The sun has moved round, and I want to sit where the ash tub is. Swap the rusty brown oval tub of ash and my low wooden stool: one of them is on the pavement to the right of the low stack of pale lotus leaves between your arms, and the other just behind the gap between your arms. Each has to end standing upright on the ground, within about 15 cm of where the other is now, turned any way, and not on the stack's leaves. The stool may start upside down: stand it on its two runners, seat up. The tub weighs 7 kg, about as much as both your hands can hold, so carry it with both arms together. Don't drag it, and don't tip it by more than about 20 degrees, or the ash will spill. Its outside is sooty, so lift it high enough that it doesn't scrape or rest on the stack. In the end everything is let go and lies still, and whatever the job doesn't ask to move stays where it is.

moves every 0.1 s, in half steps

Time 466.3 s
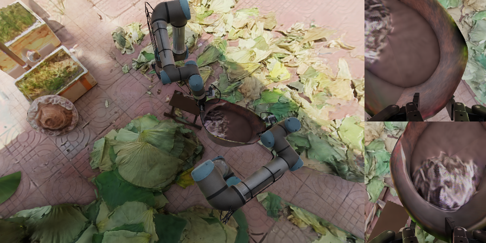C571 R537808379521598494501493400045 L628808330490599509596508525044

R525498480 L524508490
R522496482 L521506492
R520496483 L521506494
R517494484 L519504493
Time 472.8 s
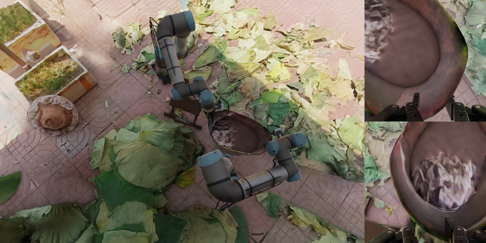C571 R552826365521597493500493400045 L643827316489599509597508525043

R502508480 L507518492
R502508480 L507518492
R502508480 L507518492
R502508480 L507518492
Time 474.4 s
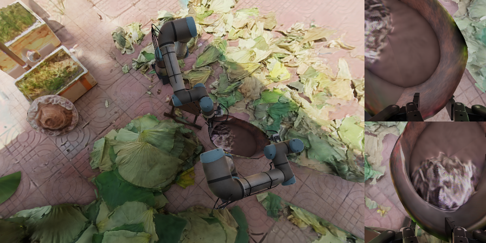C571 R553837360521597493500493400045 L644838311489599509597508525043

R502508480 L507518492
R502508480 L506518493
R500506479 L506518493
R501502482 L507512496
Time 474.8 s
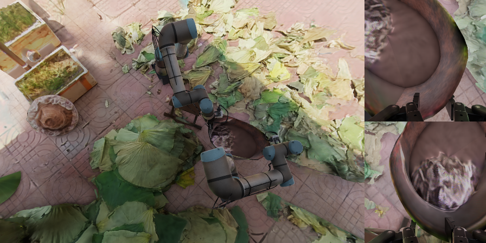C571 R553840358521597493500493400045 L645840309489599510596508525043

R501502484 L507512496
R501500484496500499490 L507510496
R501500484 L507510496
R500498485 L507508498
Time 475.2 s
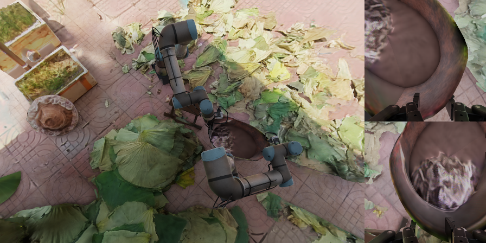C571 R553842357521597493500493400044 L645842309490599510596508525043

R501496484 L507508498
R503496484 L506506500
R503496484 L506506500
R505496485 L504506499
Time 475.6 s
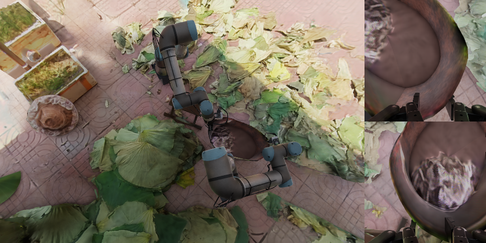C571 R554843357521598493501493400044 L645843308490599510596508525043

R505494485 L504506499
R503494484 L504504499
R502492486 L504504499
R502492486 L504504499
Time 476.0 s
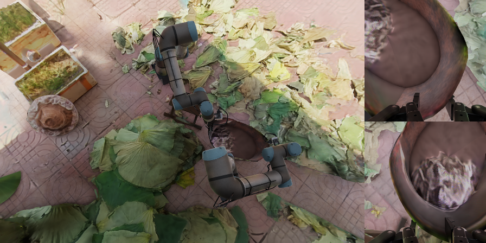C571 R554844356521598493501493400044 L645844308490599510596508525043

R502492486 L504504501
R502492486 L506504500
R502492488 L506504500
R502492488 L506504500
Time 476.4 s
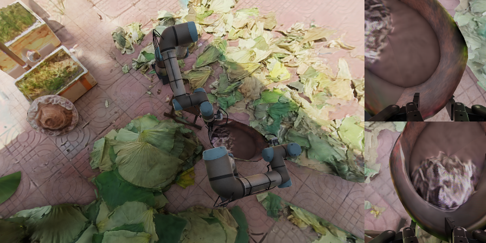C571 R554845356521598493501493400044 L645845307490599510596508525043

R500492487 L506504500
R500492487 L506504502
R499494489 L506504502
R499492489 L506502502
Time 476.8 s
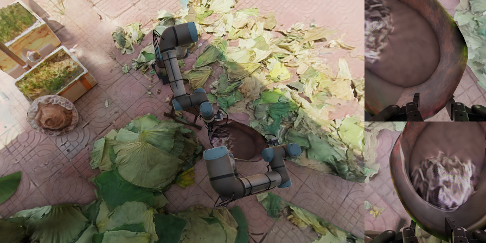C571 R554846356521598493501493400044 L645846307490599510596508525043

R499490489 L506500502
R499488489 L506498502
R501488490 L506498502
R503488489 L506498502
R503488489 L506496502
R503486489 L505496504
R505486489 L505496504
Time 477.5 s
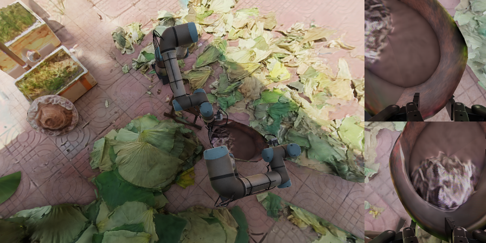C571 R554846355521598493501493400044 L645847307490599510596508525043

R505484489 L505496504
R503484489 L505496504
R503484489 L505496504
R503484490 L503496503
R503484490 L503496503
R503484490 L503496503
R503484490 L503496503
R503484490 L503496503
R503484490 L503496503
R503490490 L503500503501500498490
R503494490 L503506503
R503500490 L503512503
R501504490 L505516504498500499490
R501506490496500501490 L505518504
R500508492 L505518504
